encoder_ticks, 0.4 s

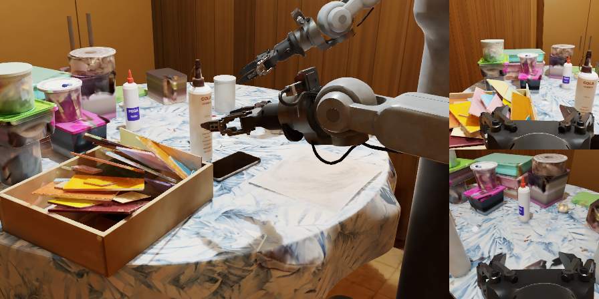R joints 36 28 -108 104 93 9 15, 597 -212 168, 75 36 -55, 44 -90 1, 89. L joints 99 -75 -34 -130 -11 17 2, 411 209 205, 95 -15 -26, -15 -99 1, 89. Camera -79 995 539, 47 -79 -40, -86 -52 0
2463,2367,818,3230,3100,2147,2218,89,3174,1193,1661,573,1924,2238,2075,89

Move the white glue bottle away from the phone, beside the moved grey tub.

2421,2466,845,3347,3085,2193,2389,89,3174,1193,1661,573,1924,2238,2075,89
